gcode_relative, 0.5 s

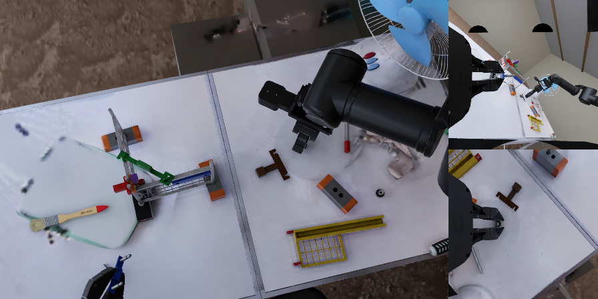R 473 -295 13, 0 0 -100, 69 -73 0, 19. L 295 204 141, 70 -71 -11, -61 -51 -61, 14. Camera 150 21 1112, 32 -11 -94, -33 -94 0

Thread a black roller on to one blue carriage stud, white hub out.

T1 G91 G1 X-8.6 Y11.8 Z27.5 A1.6 B0.4 C-0.2 S0.0
T2 G91 G1 X-10.2 Y-44.6 Z-15.1 A-2.1 B5.9 C-1.5 S0.0
